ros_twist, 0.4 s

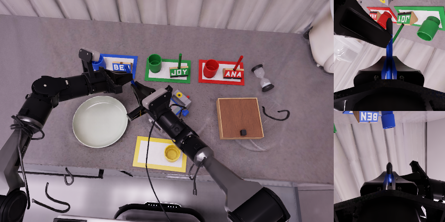R 450 82 170, 71 70 -2, -69 71 16, 10. L 468 106 199, 50 -75 -43, 55 66 -51, 9. Camera 152 -26 762, 35 1 -94, 5 -100 1

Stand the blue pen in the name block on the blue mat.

right_twist: {linear: {x: 0.000, y: 0.000, z: 0.000}, angular: {x: 0.01, y: 0.00, z: -0.01}}
right_gripper: {position: 0.036}
left_twist: {linear: {x: -0.001, y: 0.000, z: 0.000}, angular: {x: 0.00, y: 0.00, z: -0.01}}
left_gripper: {position: 0.000}
